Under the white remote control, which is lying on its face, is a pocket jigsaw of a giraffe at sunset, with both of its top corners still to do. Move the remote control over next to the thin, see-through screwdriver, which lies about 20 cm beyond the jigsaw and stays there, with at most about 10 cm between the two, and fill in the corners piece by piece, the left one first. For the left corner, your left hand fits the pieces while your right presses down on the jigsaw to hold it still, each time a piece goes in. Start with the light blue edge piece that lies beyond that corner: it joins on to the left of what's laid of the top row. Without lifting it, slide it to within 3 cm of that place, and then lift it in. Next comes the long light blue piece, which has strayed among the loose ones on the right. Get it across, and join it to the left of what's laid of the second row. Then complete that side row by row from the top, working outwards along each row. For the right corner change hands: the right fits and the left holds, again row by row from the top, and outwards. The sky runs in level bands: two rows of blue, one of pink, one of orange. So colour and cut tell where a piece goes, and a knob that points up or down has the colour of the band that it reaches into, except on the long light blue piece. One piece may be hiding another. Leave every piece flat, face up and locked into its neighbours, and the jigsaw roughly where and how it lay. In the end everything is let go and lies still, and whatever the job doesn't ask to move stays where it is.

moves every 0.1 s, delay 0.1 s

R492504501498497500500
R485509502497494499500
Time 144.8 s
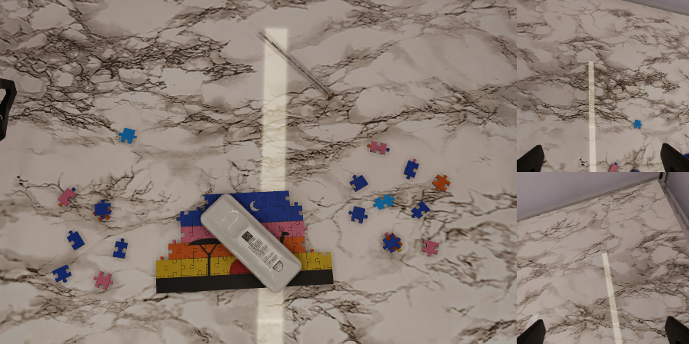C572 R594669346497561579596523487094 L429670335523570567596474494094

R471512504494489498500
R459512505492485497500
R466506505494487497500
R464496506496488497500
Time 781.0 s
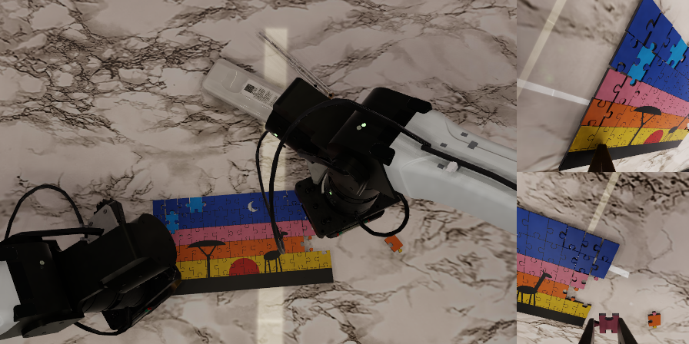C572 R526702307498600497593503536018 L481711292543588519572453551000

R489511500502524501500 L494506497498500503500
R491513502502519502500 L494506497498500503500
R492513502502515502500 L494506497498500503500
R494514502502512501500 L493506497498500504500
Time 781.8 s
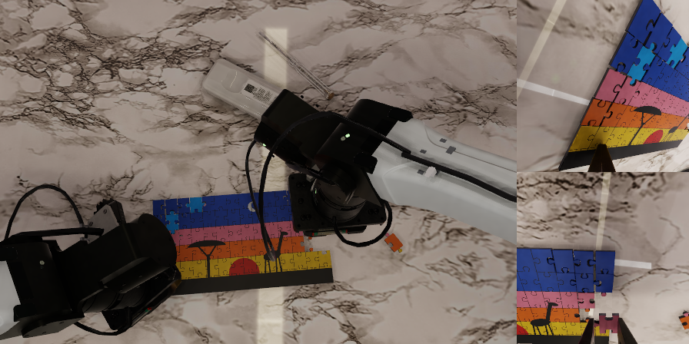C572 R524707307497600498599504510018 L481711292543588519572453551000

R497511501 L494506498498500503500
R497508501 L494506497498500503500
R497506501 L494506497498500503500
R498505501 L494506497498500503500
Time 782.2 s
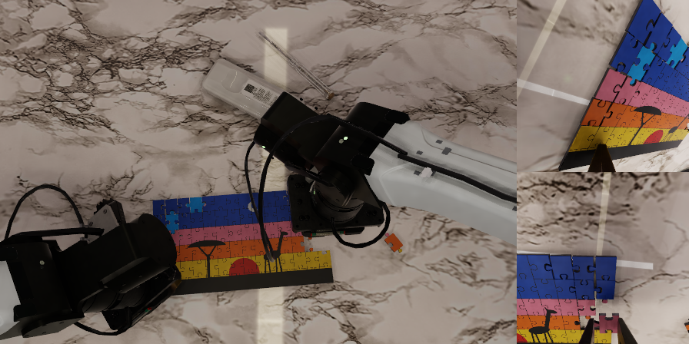C572 R524709308496600498599504509018 L481711292543588519572453551000

R498504501 L493506497498500504500
R498504500 L493506497498500504500
R499504500 L493506497498500504500
R499503500 L494506497498500503500
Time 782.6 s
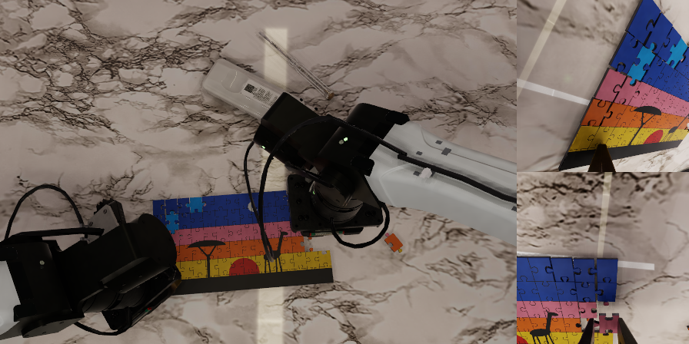C572 R524709308496600498600504508018 L481711292543588519572453551000

L494505498498500503500
L494505498498500503500
L494506497498500503500
L494506497498500503500
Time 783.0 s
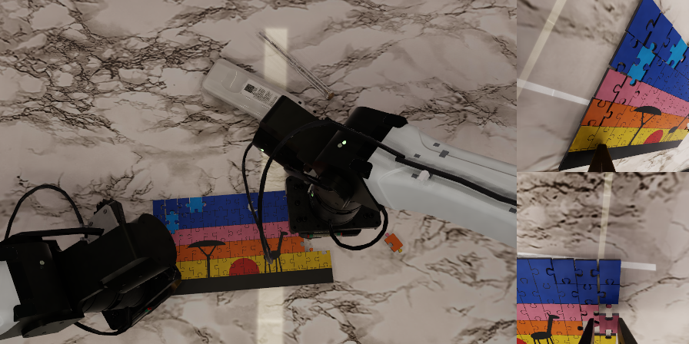C572 R523710308495600499600505508018 L481711292543588519572453551000

L494506497498500503500
L494506497498500503500
L493506497498500504500
L493506497498500504500
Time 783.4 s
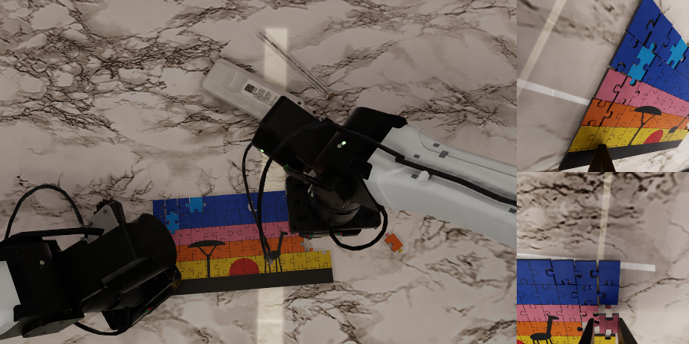C572 R524710308496600499600504508018 L481711292543588519572453551000

R500501499 L493506497498500504500
R499503499 L494506497498500503500
R499504499 L494505498498500503500
R500506499 L494505498498500503500
R500505499 L494506497498500503500
R499504500 L494506497498500503500
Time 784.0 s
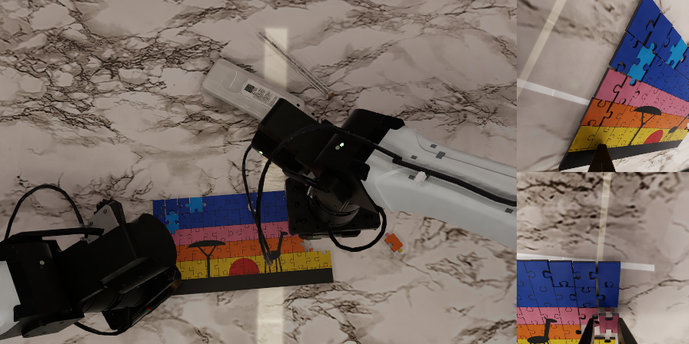C572 R524711307497600499600503508018 L481711292543588519572453551000

R498503501 L494506497498500503500
R498502501 L494506497498500503500
R499501500 L493506497498500504500
R499501500 L493506497498500504500
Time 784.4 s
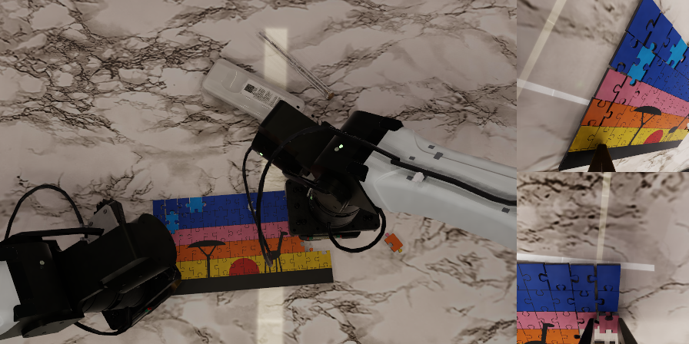C572 R524712307496600499600504508018 L481711292543588519572453551000

L493506497498500504500
L494506497498500503500
L494505498498500503500
L495505498498500503500
L494506497498500503500
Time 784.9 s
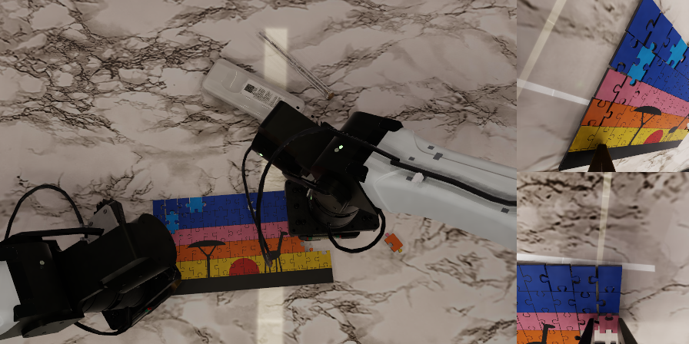C572 R524712307496600499600504508018 L481711292543588519572453551000

L494506497498500503500
L494506497498500503500
L494506497498500503500
L493506497498500504500
L493506497498500504500
L493506497498500504500
L494506497498500503500
R500498500500500500514 L494505498498500503500
R500496500500500500510 L494505498498500503500
R500496500500500500506 L494506497498500503500
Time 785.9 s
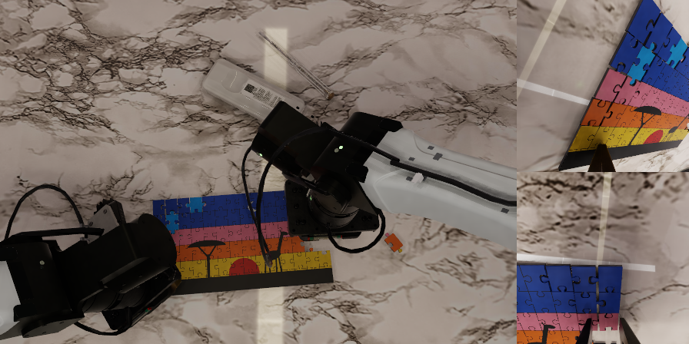C572 R524712308496600499600504508030 L481711292543588519572453551000

R500496500 L494506497498500503500
R500485500 L494506498498500503500
R500474500 L494506497498500503500
R500465500 L493506497498500504500
